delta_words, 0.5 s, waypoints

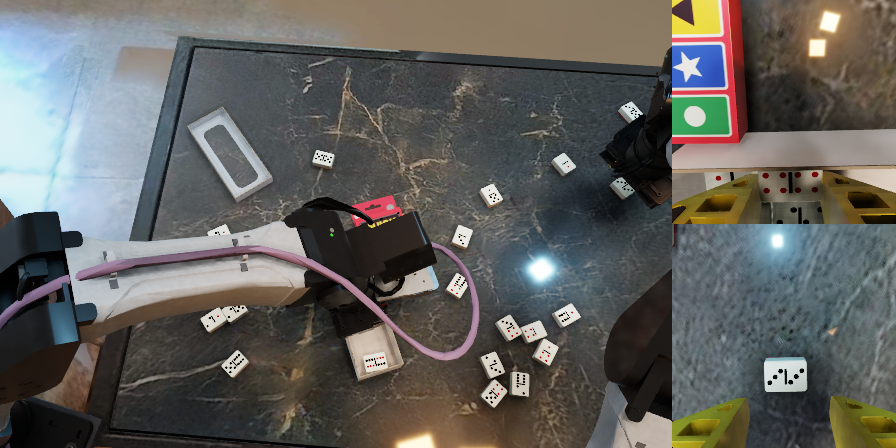R 417 674 342, 30 94 18, 55 -1 -84, 41. L 35 702 172, 20 98 7, 29 0 -96, 29. Camera 729, 0 93 37, 100 0 0

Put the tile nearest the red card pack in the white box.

R right 0 tipaway 0 L near 1 open 15
